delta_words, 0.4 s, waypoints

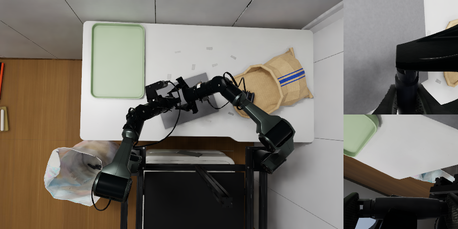R 68 946 99, -73 66 -17, 47 29 -83, 71. L 59 944 96, 58 75 32, 74 -65 17, 14. Camera 1116, 6 100 4, 100 -6 0

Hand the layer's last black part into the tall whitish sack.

R right 5 away 1 open 29 L left 11 up 1 near 4 tipaway 0 close 14
